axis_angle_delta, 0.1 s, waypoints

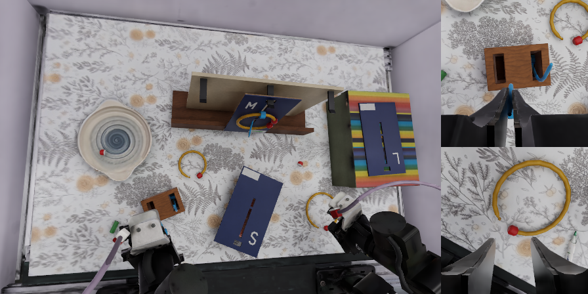R 186 -209 111, 31 15 -94, 68 -73 10, 33. L 212 252 169, 71 16 -68, 28 -96 6, 4. Camera 315 218 702, 12 -19 -97, -1 -98 19

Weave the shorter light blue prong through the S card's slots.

right position: 0.6 1.9 1.4; rotation: -0.35 -0.27 -0.90 3.8; gripper: 3.7
left position: -1.0 -0.9 0.1; rotation: -0.57 0.82 0.01 6.3; gripper: 0.1
